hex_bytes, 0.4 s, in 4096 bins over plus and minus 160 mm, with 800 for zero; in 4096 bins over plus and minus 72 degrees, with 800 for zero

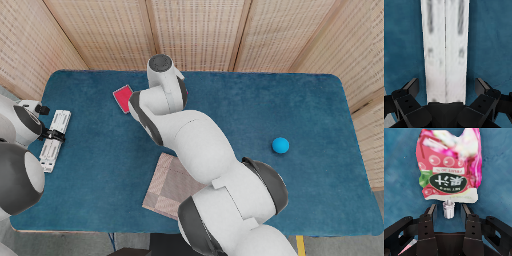R -130 849 459, -11 98 13, 66 17 -73, 38. L -575 853 288, 0 100 0, 100 0 -9, 85. Camera 873, 0 93 37, 100 0 0

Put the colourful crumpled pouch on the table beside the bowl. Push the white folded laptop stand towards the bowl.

8008028128007FC7FFFF67FE8028168037FC801A2D
